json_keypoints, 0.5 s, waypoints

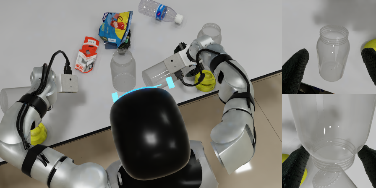R 408 -214 42, 38 12 -92, 89 21 40, 69. L 374 224 106, 41 14 -90, -91 15 -39, 73. Camera -213 107 967, 50 -15 -85, -28 -96 0
{"right": {"points": [361.8, -228.2, 151.5, 368.0, -223.4, 23.7, 447.4, -204.7, 59.3]}, "left": {"points": [325.2, 207.4, 214.5, 331.4, 231.0, 88.0, 416.3, 216.7, 124.0]}}

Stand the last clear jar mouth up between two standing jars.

{"right": {"points": [361.1, -229.0, 163.6, 374.4, -224.9, 38.7, 439.9, -207.0, 68.3]}, "left": {"points": [325.7, 209.2, 214.6, 330.6, 231.2, 87.7, 416.4, 217.3, 123.4]}}
